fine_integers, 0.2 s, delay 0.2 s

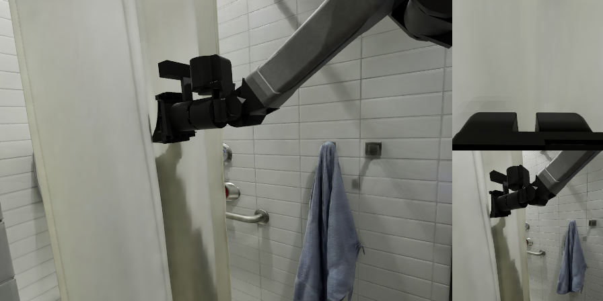R 607 372 134, 88 47 -2, 47 -88 1, 0. Camera 80 443 163, 90 -42 -13, -43 -90 -6
60655,37196,13419,-19691,-5054,-19363,0

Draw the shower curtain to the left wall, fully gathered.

56392,33214,13492,-19940,-4783,-19376,0
